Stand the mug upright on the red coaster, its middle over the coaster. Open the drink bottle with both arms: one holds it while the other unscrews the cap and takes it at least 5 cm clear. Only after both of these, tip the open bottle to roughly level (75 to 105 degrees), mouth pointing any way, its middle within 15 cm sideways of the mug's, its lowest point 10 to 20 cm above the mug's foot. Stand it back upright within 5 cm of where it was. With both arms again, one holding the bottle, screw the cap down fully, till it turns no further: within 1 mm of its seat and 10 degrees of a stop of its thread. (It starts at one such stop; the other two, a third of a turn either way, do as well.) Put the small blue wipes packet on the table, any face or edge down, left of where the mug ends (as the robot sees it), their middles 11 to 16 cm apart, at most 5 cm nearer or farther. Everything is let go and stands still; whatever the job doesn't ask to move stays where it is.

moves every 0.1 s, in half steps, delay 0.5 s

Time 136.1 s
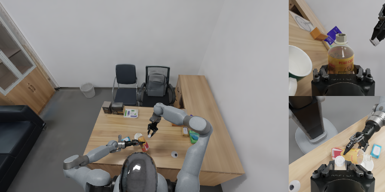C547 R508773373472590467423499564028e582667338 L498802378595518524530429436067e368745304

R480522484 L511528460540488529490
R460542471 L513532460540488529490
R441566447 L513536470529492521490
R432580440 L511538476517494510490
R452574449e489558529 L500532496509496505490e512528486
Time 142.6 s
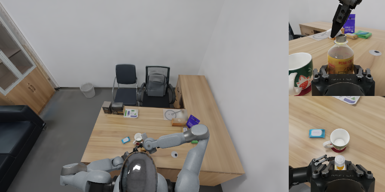C547 R492795367481590540590499543028e593697341 L499819368575534556560500420067e366749294

R509498493513444510490
R513504492512438513490e578504430
R515506494510436515490
R518506502508436517490
R517506504506434519490
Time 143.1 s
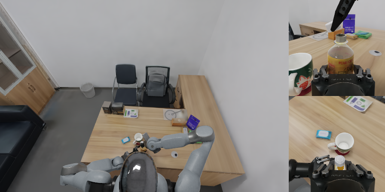C547 R491791367466585540576500565028e601695335 L499819368575534557560500420067e366749294

R517508506504434520490
R519508510502436520490
R515510510500434516490
R513512510497434510490e447540559
R508512513498436504490e431542567
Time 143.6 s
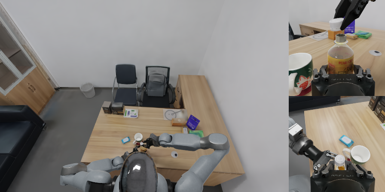C547 R490790363434573515522500598028e613696325 L499819368575534557560500420067e366749294

R502506518500438502490
R500506514502442500490
R500508516502446500490
R501510510502456500490
R497510510502466500490
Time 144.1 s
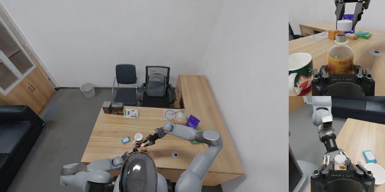C547 R493791361429564469461501592028e604699333 L499819368575534557560500420067e366749294

R501508508500484500490
R499504506
R502502502
hold
hold
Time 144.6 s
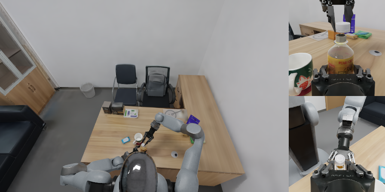C547 R494793362450564442424500565028e586704345 L499819368575534557560500420067e366749295

R506502501
R509504505
R509510505
R504514502
R502514500e490492503
R502512500e489490505
R502510502
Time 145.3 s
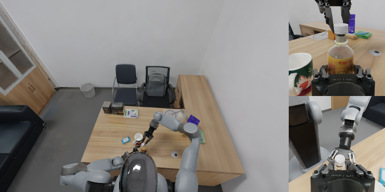C547 R494793363451564441423500564028e582706347 L499819368575534557560500420067e366749295

R502508500
R500506500502510498490
R500504500502524498490
R502500500500536500490
R502502498500544502490
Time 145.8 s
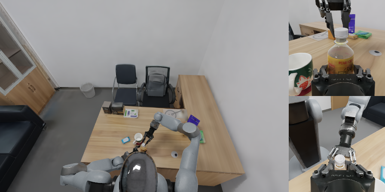C547 R494796363450564441423500564028e583705347 L499819368575534557560500420067e366749295

R502502498500552502490
R502502496500556500490
R502502496500556500490
R502502496500556500490e582516428
R502500496500556500490e577526424
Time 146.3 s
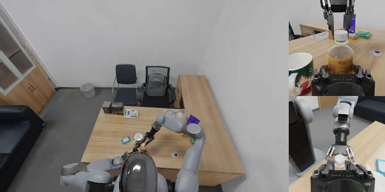C547 R494797364438564455441500581028e592703342 L499819369575534557561500420067e366749295

R501498494500556502490
R501498494500558500490
R499498494500558500490
R499498494500556500490
R499498494500556500490e525550455
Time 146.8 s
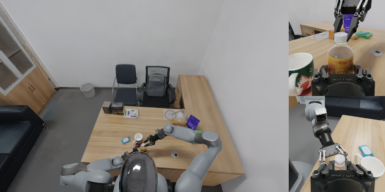C547 R494798364425565487483500599028e610703328 L499819369575534557561500420067e366749295

R499498494500556500490e514560466
R499498494500556502490
R499500494500556500490
R498500496500556500490
R496500497500552500490
